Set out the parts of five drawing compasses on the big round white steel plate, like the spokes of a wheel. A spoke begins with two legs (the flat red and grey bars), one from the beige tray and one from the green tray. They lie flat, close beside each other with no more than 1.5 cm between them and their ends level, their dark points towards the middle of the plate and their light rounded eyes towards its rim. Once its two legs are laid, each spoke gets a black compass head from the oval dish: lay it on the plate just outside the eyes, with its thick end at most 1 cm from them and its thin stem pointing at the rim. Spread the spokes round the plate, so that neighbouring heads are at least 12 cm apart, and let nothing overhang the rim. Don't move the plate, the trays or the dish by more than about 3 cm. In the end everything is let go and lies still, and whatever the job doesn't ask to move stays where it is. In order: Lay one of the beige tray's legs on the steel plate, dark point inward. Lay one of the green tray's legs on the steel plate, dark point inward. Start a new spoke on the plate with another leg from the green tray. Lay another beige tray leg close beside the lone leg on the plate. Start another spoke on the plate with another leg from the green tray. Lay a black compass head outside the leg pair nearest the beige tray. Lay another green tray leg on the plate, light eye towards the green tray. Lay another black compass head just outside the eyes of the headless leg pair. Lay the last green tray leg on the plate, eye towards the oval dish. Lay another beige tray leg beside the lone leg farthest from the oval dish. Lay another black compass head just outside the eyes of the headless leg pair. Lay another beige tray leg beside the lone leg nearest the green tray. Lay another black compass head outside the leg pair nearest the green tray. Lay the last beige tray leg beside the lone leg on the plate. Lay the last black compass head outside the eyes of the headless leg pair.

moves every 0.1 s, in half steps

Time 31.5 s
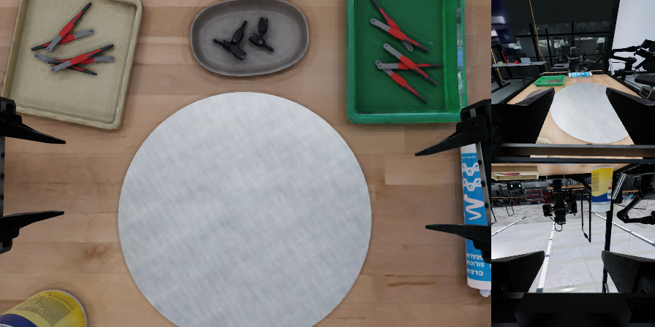C589 R550628243400497491510493401080 L446631249600503497497502400080

R494506526503512486460 L503502519504492517460
R486510550506522474460 L508502538506484533460
R484528578506532459460 L510516556506478550460
R486544594505536450474 L510536565505476562478
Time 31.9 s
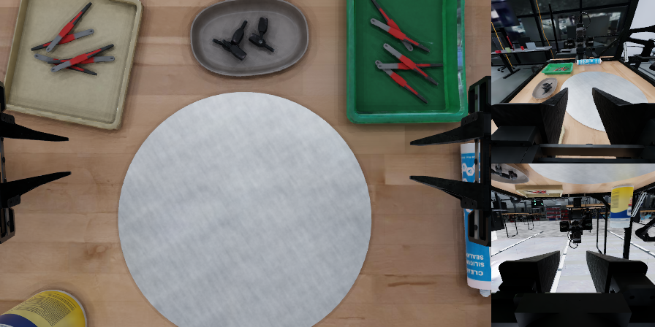C589 R547632255402518507492496400032 L447633257595529508507506400033

R496558606500540442486 L506548576501472572490
R503564616495542438500 L502554581499472577500
R517568617487542436500 L491560585491472581500
R528572617482540439500 L484562586486472581500
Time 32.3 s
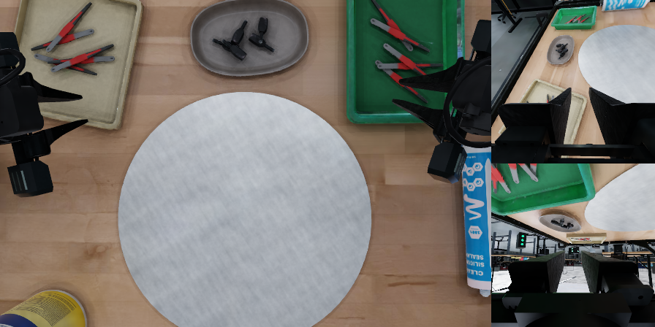C589 R549646278425559531463501407023 L446645273562575522522510403027

R541572605477538445500 L474564585479474578500
R550568596474536453500 L469562580474476574500
R550558579473530461500 L462560571468478567500
R547550565474526468500 L460556561467480560500
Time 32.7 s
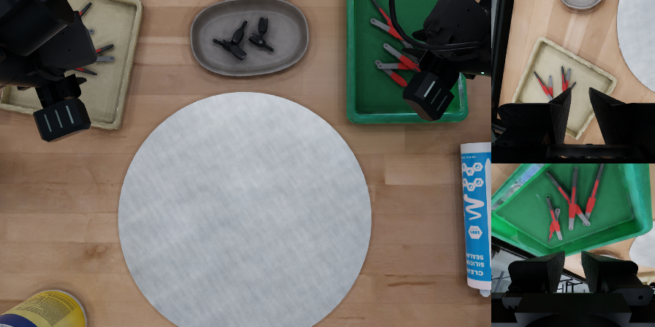C589 R559659295456584532442501418023 L439658288514598511533506406027

R528530533485514483500 L462548551470482548500
R510510508495504496500 L464542541473486541500
L480524522485492522500
L493508508495498507500
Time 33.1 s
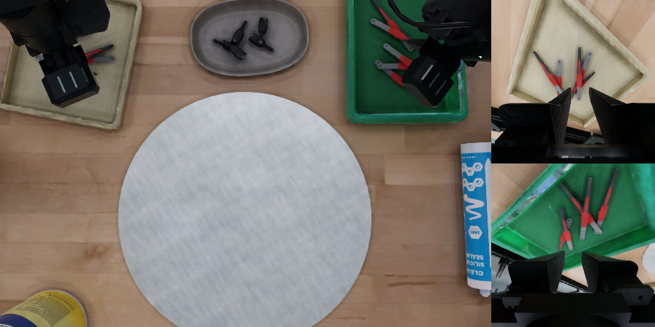C589 R561661298461587529439500420023 L433664294491600496541500409027

hold
hold
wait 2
R477510497 L502516501
R455516499 L504532502503498499500
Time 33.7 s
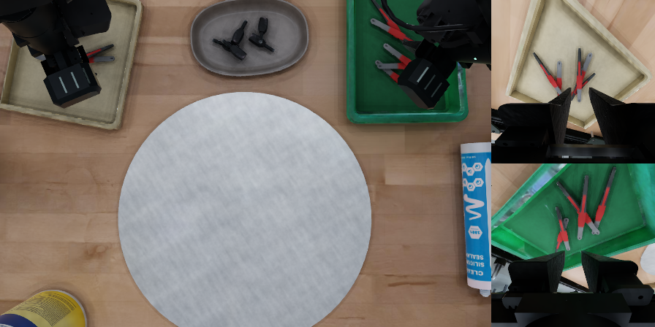C589 R560662297461587529440500420023 L434665295492600496540500409027

R460536499 L502534501
R478552502 L500528500
R491548501 L502520501
R497534501 L500514500
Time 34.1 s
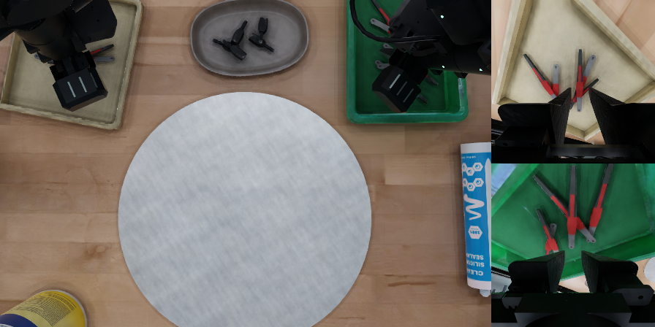C589 R554671297461587529440500420023 L434671294492600497541500409027

R500522500 L500506500500500500473
R500518500 L498502499500500500473
R500508500 L500502500500500500485
L500502500500500500493
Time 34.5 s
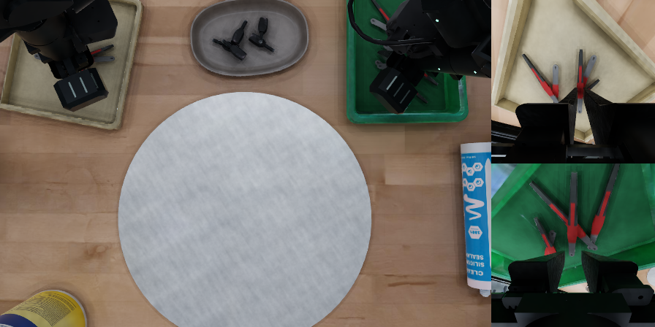C589 R554673297461587529440500420023 L434672294492600497541501409009

L500486500500500500493
L500470500500500500493
L500458500
L500454500
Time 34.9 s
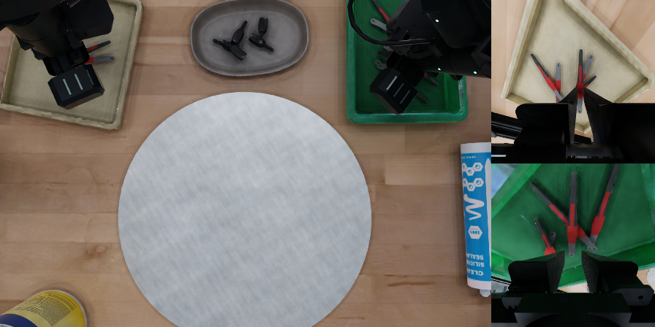C589 R554674297461587529440500420023 L434666295492600497541501409009

L500470500
L499488502
hold
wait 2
R499504502
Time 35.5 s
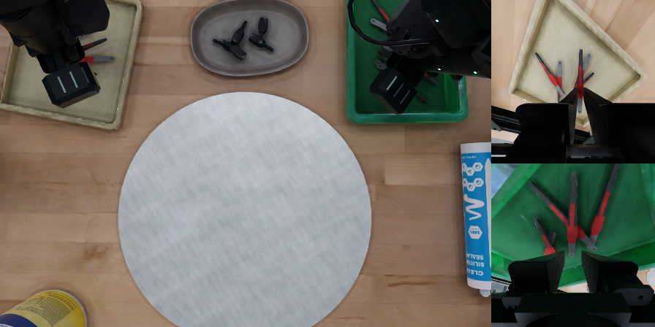C589 R554674297461587529440500420023 L434663294492600497541500409009

R500508500
R500508500
R500508500
R499508502
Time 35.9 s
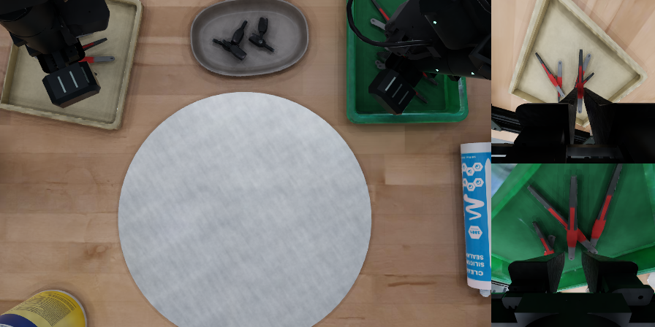C589 R554675297461587529440500420023 L434663295492600497541501409009

R499508502
R500510500
R500500500
R500500500
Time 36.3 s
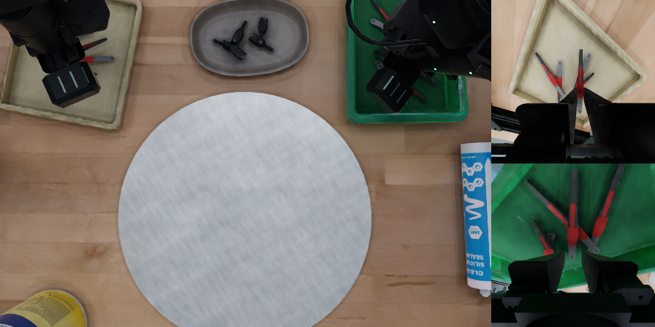C589 R553675298460587530440500420023 L434663295492600497541501409009

hold
hold
hold
hold
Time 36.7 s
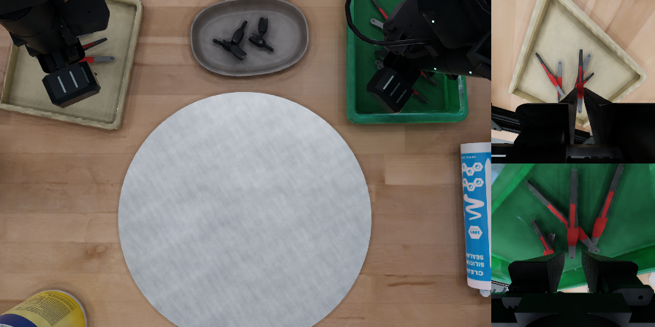C589 R554675298461587530440500420023 L434663295492600497541501409009

R503502499500502500477
R503502499498502499477
R503504499499502497489
R503502499501500498492
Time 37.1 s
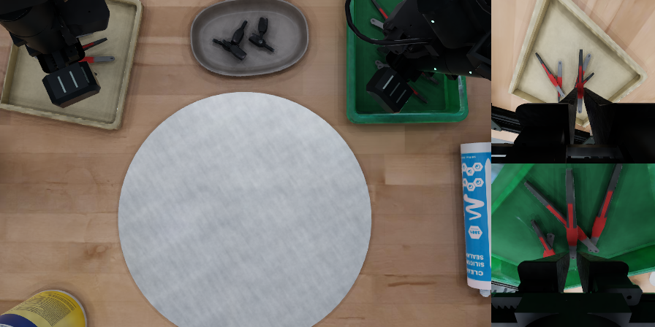C589 R553675298461587530439500421009 L434663295492600497541501409009

R501480498500500500492
R503456499500500500492
R500432500
R499422502
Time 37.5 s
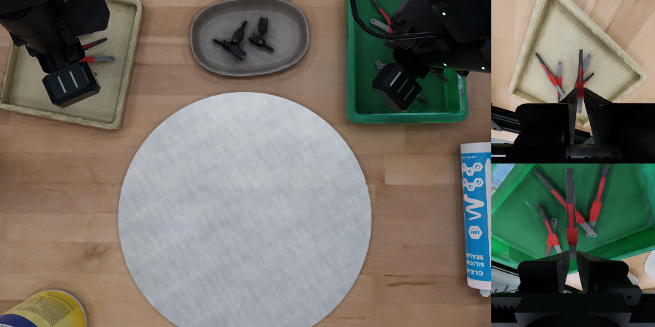C589 R554666298461587530439500421009 L434663295492600497541501409009

R500450500
R500484500
hold
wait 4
R474496483498498499492
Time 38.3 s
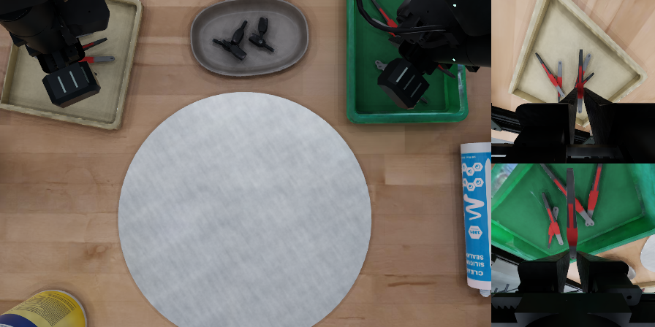C589 R554662298461587530439500421009 L434663295492600497541501409009

R447494465498494499492
R409488441498488499492
R386488424499484497492
R372490416499482497492
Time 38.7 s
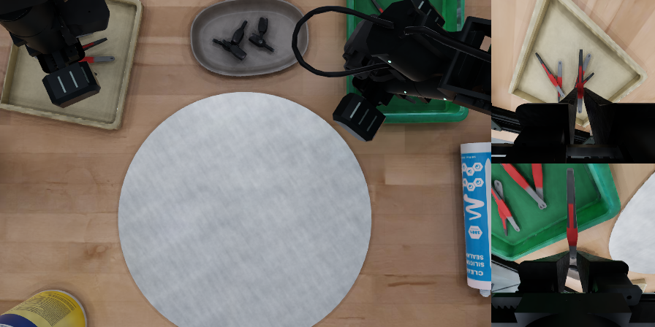C589 R535660285460588525447500415009 L434663295492600497541501409009

R372496416498480499492
R372500416498478499492
R373502414498478499492
R372502416498478499492
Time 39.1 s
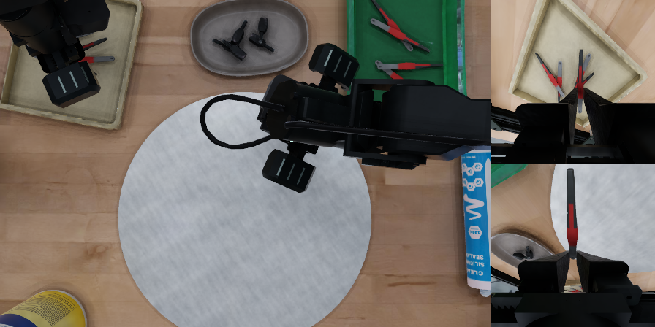C589 R509661268458589518460500408009 L434663295492600497541501409009

R372504416500478500492
R371508415500476500492
R372512416500478500492
R376522417500480500492
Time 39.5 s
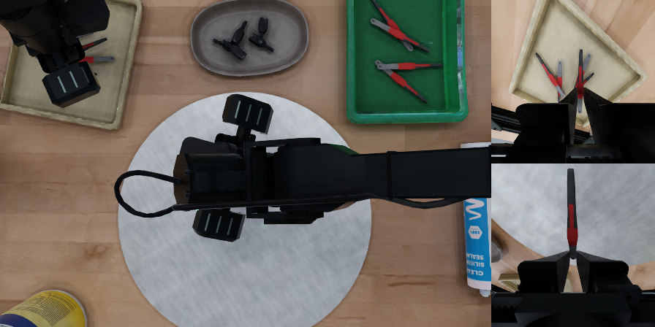C589 R484665251457589512474500403009 L434663295492600497541501409009

R380528419500482500492
R405528436500486500492
R426520453499490502492
R464512477
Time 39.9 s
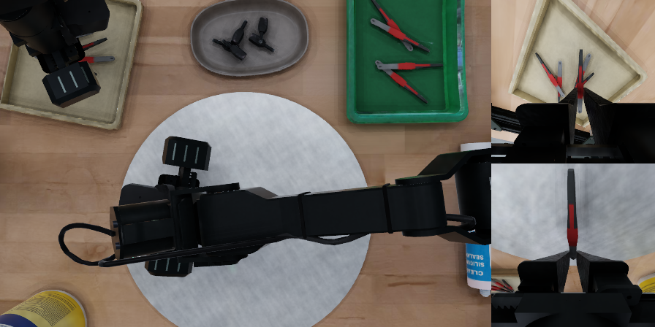C589 R468670239456589508483500401009 L434663295492600497541501409009

R488504493
hold
hold
hold
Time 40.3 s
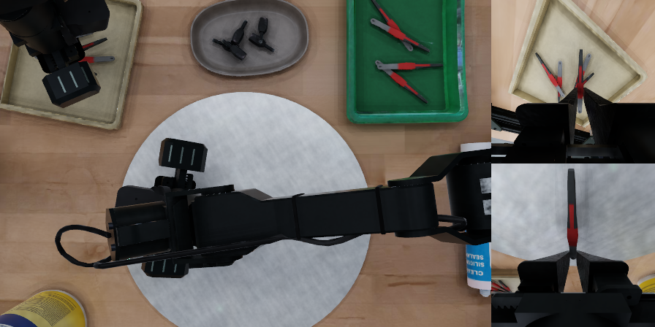C589 R466671239456589507483500401009 L434663295492600497541501409009

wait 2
R500504500
R499508502
R501510503
R500510500
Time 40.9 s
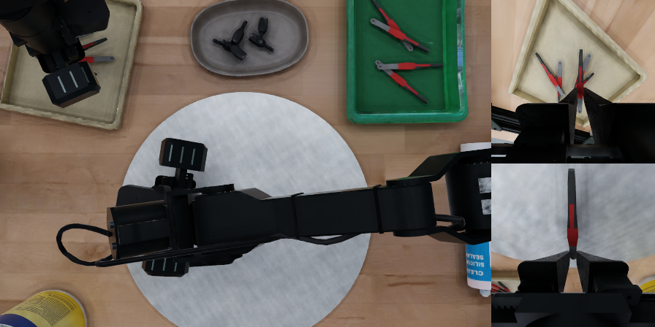C589 R466673239456589507483500401009 L434663295492600497541501409009

R500510500
R500510500
R502510501
R502512501
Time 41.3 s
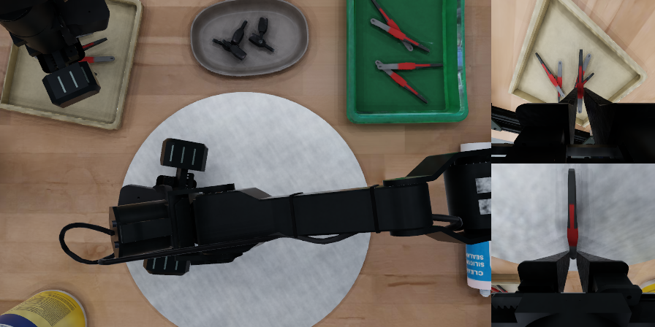C589 R466674239456589507483500401009 L434663295492600497541501409009

R500512500
R500510500
R500512500
R502514501
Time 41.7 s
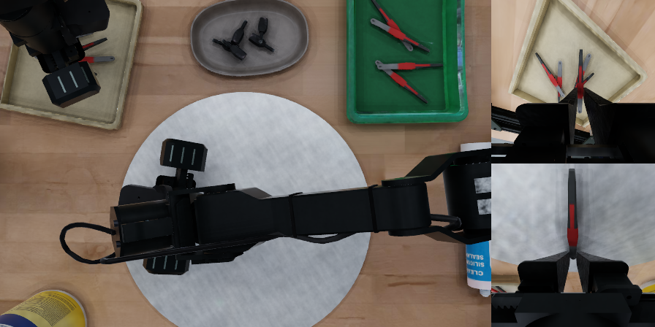C589 R466675239455589507483499401009 L434663295492600497541501409009

R500500500
R500500500500500500492
hold
R502506501
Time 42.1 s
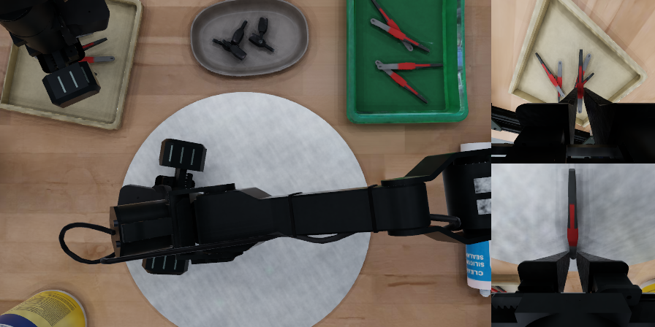C589 R465675239454589507483499401009 L434663295492600497541501409009

R502504501
R502504501
R502506501501500498514
R502504501501500498508
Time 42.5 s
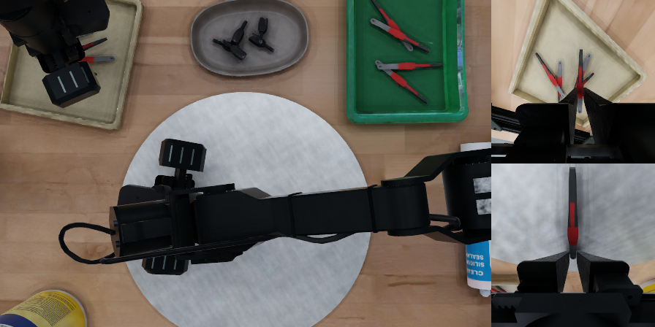C589 R465675239454589507483499401014 L434663295492600497541501409009

R508482501501500498506
R513460505
R555456524501498498505 L518502473500506500493
R593460547501496498505 L536500448499510497493
